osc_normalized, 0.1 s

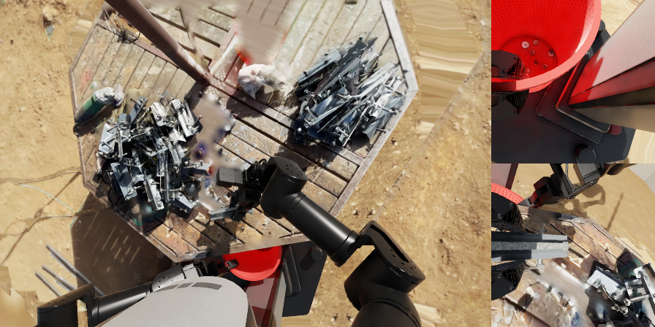R 178 3 72, -36 71 -60, 85 -1 -52, 38. L -58 92 -96, -21 -32 -92, -46 86 -20, 9. Camera 242 -267 850, 11 22 -97, -22 -94 -25

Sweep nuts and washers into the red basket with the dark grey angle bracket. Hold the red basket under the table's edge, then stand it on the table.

[0.045, 0.023, -0.019, -0.008, -0.005, 0.008, 1.00, -0.004, 0.056, -0.002, 0.006, -0.002, -0.001, 1.00]
